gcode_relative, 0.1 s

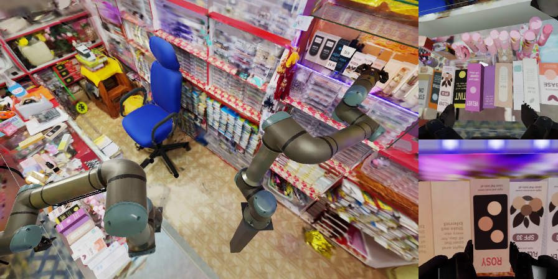R 504 -861 638, 71 -71 0, 71 71 0, 47. L -92 689 218, 39 -4 -92, -68 -68 -26, 88. Camera -343 13 1201, 60 -5 -80, -4 -100 3

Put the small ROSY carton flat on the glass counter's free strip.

T1 G91 G1 X-3.6 Y4.0 Z0.6 A0.0 B0.0 C0.0 S47.1
